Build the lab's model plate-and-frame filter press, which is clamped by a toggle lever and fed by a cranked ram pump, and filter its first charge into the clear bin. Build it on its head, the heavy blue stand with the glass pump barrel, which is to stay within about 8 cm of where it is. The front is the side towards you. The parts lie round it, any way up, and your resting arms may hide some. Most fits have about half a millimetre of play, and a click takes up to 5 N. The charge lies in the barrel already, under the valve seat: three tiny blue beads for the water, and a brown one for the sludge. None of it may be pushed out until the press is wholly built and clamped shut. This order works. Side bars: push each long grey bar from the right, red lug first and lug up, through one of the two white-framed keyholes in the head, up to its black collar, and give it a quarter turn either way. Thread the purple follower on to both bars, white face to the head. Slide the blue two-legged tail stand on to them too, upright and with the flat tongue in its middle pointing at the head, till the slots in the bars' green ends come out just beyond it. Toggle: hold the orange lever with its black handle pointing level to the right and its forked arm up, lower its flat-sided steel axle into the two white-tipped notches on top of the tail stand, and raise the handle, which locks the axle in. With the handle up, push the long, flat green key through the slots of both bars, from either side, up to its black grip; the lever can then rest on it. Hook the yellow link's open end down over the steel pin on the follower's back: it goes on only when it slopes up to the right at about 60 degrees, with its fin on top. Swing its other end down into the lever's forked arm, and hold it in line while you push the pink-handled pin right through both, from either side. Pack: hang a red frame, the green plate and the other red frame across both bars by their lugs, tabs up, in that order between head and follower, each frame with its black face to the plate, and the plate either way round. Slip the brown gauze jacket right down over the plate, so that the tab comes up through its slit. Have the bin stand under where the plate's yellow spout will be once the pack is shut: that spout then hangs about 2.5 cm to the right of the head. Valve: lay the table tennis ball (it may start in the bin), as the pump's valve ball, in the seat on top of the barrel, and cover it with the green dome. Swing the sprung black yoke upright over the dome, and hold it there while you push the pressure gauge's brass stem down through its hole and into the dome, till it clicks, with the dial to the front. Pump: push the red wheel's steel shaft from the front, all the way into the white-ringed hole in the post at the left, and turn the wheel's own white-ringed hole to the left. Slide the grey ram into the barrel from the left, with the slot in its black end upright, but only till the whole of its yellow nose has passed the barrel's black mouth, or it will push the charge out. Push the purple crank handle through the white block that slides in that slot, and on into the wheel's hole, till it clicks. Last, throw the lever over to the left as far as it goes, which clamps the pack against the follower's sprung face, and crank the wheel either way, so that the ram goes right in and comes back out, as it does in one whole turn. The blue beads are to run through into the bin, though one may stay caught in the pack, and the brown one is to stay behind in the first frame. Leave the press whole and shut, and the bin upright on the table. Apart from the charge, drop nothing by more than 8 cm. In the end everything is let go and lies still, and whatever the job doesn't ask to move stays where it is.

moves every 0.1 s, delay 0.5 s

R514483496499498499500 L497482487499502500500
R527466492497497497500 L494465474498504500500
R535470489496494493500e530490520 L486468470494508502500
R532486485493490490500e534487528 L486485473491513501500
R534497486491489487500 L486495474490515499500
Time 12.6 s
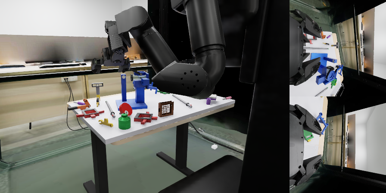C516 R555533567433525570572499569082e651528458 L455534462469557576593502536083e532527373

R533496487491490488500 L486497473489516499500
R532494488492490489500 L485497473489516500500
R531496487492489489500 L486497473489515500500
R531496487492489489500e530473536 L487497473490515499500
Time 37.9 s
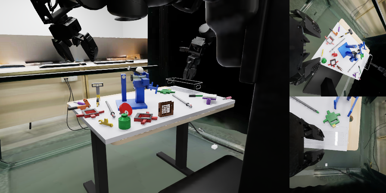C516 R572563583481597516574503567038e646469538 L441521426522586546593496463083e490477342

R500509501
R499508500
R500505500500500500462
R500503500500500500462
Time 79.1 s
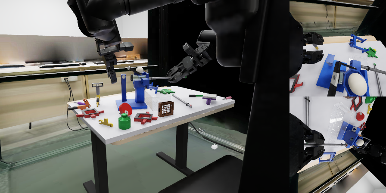C516 R531551520424561524479443579012e638463541 L451550508496586551544548424023e464481391

R497498499
R497498498
R497498498
R497498499
R497498499
R497498499
R497499498494500500490
R497499497489500499490
R496497499498500501490
R495496500510500503490
R496496499515499504490
R498497498515499504490
R499500497505500502490
R498502497496500499490
R495500499495500499490
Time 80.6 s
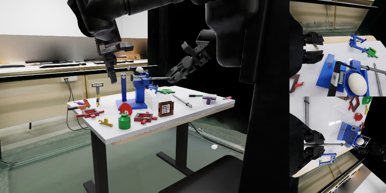C516 R530551520425562522480446582012e638462540 L451550508496586551544548424023e464481391

R494499499
R495500500
R495500500
R494500499
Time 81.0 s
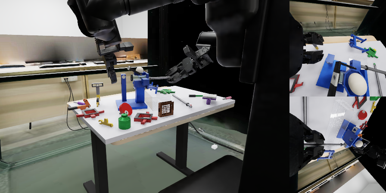C516 R529550519422556529481435574012e633465541 L451550508496586551544548424023e464481391

R495500499
R498500500
hold
hold
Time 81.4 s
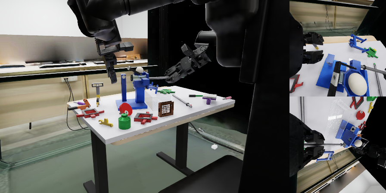C516 R527550518422557527481438576012e632464541 L451550508496586551544548424023e464481391

hold
R497500500
R494500500
R495500500
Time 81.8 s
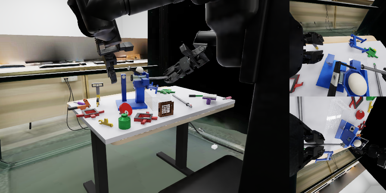C516 R525550518422557527481438576012e630464541 L451550508496586551544548424023e464481391

R495500500
R494500499
R495500499
R498500500
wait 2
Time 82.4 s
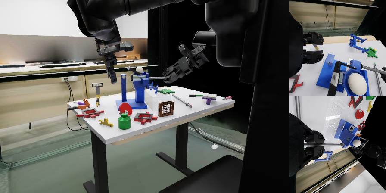C516 R524550518422557527481438576012e628465541 L451550508496586551544548424023e464481391

hold
R498500501
R496501500
R497501500
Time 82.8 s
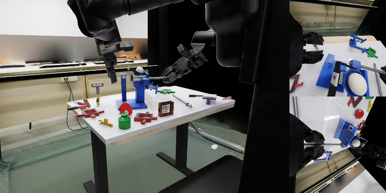C516 R522550517422557527481438576012e627465541 L451550508496586551544548424023e464481391

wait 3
R499500500493500499490
R499501499485500497490
R499501499482500496490
R499500499482500496490
R500500499482500496490
R500500499482500496490
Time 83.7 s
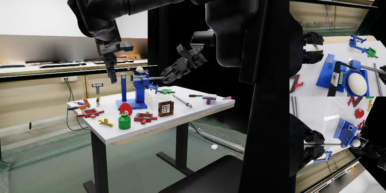C516 R522551517423558526481439577012e626465541 L451550508496586551544548424023e464481391

R500499499482500496490
R500499499483501496490
R500500499483501496490
R499500499483500497490
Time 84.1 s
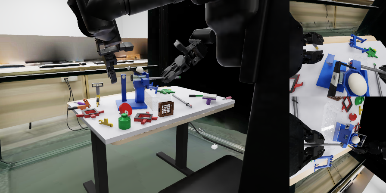C516 R522551517427567511478461589012e632462541 L451550508496586551544548424023e464481391

R499499500482500497490
R500499499482500496490
R500499500482500496490
R500499500483500496490
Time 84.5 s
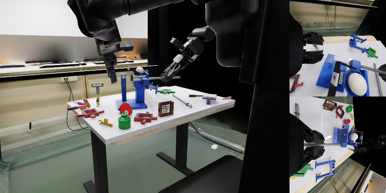C516 R522551515431572493476486596012e635460541 L451550508496586551544548424023e464481391

R500499500483501496490
R499499499482501496490
R499500500482500496490
R500500500483500496490
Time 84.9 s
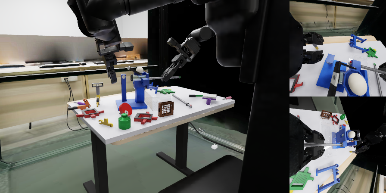C516 R522551515436572474476513596012e635460541 L451550508496586551544548424023e464481391

R500499500483500496490
R500499500482501496490
R500499500482501496490
R500499500482500496490
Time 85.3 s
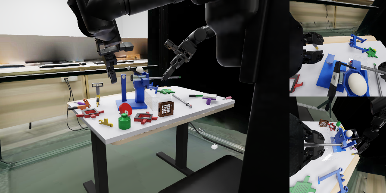C516 R522551514440567456478538590012e631461541 L451550508496586551544548424023e464481391

R500499500482500496490
R500499500482501496490
R500500500490501497490
R499501501497500499490
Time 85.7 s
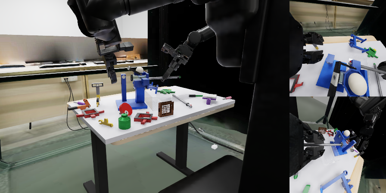C516 R523550513444558441481561577012e625464541 L451550508496586551544548424023e464481391

hold
hold
hold
hold
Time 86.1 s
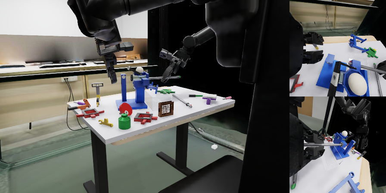C516 R523550513447546428485578561012e618468540 L451550508496586551544548424023e464481391

R500500500500501500525 L505486499499503501500
R500500500500501500525 L509471499499505502500
R500500500500500500521 L509460502500505503500
R501500499500499500510 L504473503501503502500
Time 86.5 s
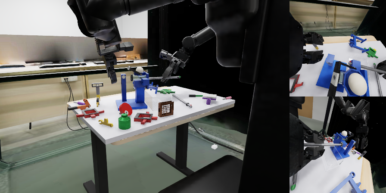C516 R523550513448545427485579559012e617468540 L451550508496586551544548424023e463481391

R505497504 L505473503501503502500
R509493509 L508469500500504502500
R511491514 L510460502500505503500
R509495509 L504473502500503502500
R508496508 L505473502501503502500
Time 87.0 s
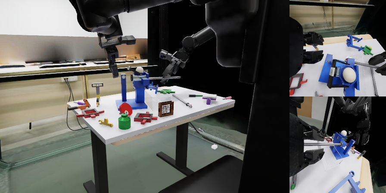C516 R522550513447545428486579560033e618468540 L454541507498587550538547420023e463478391

R511494509 L509469500500505502500
R512492513 L512460502500506503500
R508495509 L507473502501504503500e499499504
R509480506494504500500 L515469502500508504500e499499506
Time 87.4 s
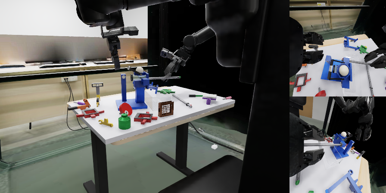C516 R524547517447545428485579560035e619466541 L457530507498587549533547418023e462475391

R513462505489508500500 L527462499498513505500
R514458507489508500500 L532461503499515506500
R511460504490507500500 L529471503500514507500
R509468501491505500500 L525483501499512505500
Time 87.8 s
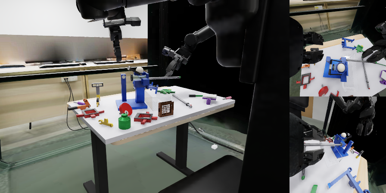C516 R527545520447545428485579560035e622464541 L460519507499587548527547416023e461472392

R506483501496502500500 L529490500498513506500
R502495498 L534495500497516507500
R501498497 L524498501499512505500
R501499498 L522504500499511505500
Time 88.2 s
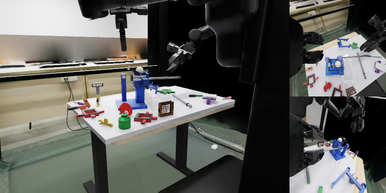C516 R532532523440536429491586551035e629461541 L470507507501589546509546412023e460470395

L528509499498513506500
L525508499498511504500
L523512500498511504500
L526517499498513506500
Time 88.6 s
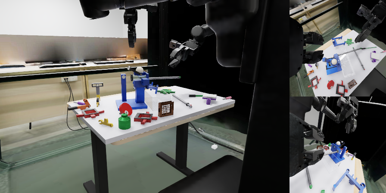C516 R533526524437532429493588546035e633459541 L482503507502590543489543410023e460469400

L526517498497512505500
L525518498497511505500
L526521499498513505500
L526521498498512505500
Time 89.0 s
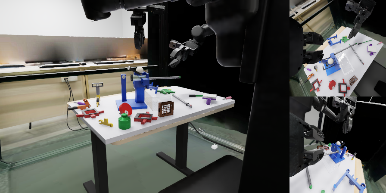C516 R533526524438532429493588546035e633459541 L491506507502591541473540412023e460470403

L525523498498511505500
L527525498497513505500
L527526498497513504500
L525527498497512505500
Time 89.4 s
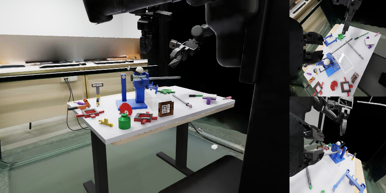C516 R533525524438532429492588546035e633459541 L500513507502593537456534417023e461472408

L526528498497512505500e506504518
L527528498497512505500e506503519
L525527499498512505500
L525528499498512505500
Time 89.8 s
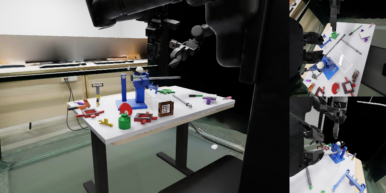C516 R533525524438532429492588546035e633459541 L511522507501594535440528425023e463475414

L525528498497512505500
L526529498497512505500
L526529498498512505500
L526530497497512505500
